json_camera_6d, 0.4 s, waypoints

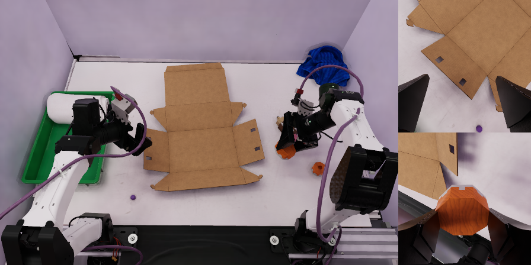R 281 45 926, -50 33 80, 86 15 48, 62. L -186 6 896, 63 -23 74, 74 48 -48, 93. Camera 943, 0 -52 -85
{"right": {"position": [0.281, 0.045, 0.926], "rotation": [-0.036, -0.934, 0.357, 0.865, 0.150, 0.479], "gripper": 0.062}, "left": {"position": [-0.186, 0.006, 0.896], "rotation": [0.244, -0.846, -0.473, 0.737, 0.479, -0.477], "gripper": 0.093}}

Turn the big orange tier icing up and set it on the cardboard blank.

{"right": {"position": [0.211, 0.023, 0.902], "rotation": [0.004, -0.911, 0.411, 0.695, 0.299, 0.655], "gripper": 0.022}, "left": {"position": [-0.159, -0.004, 0.879], "rotation": [0.170, -0.742, -0.648, 0.607, 0.597, -0.524], "gripper": 0.093}}
